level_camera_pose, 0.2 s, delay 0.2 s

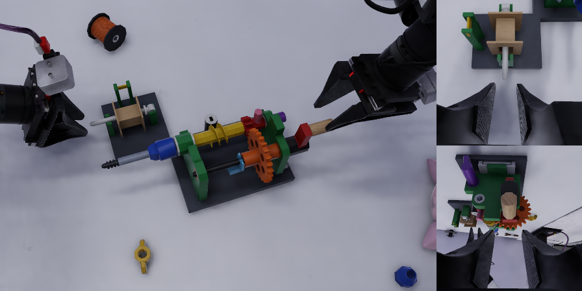R 193 540 346, -33 94 -6, 32 5 -94, 34. L -196 634 376, 82 50 28, 33 0 -94, 26. Camera 706, 5 88 47, 100 -5 0
R548635336467594494532505406034 L451659344582550528533500406026

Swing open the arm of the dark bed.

L453660345581551528533499406026
